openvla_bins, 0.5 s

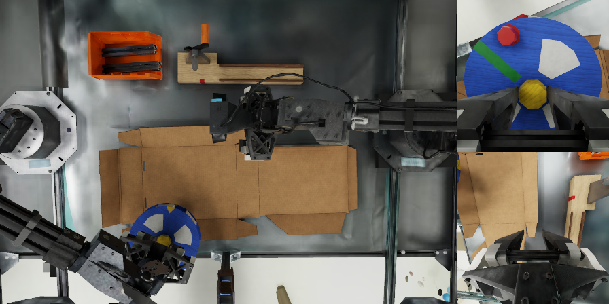R 35 -52 761, -33 4 94, -1 -100 5, 45. L -143 200 731, -1 -4 100, -93 -37 -3, 30. Camera 864, 1 3 -100

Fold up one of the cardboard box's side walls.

107 122 141 117 118 127 220 128 128 128 128 128 128 0
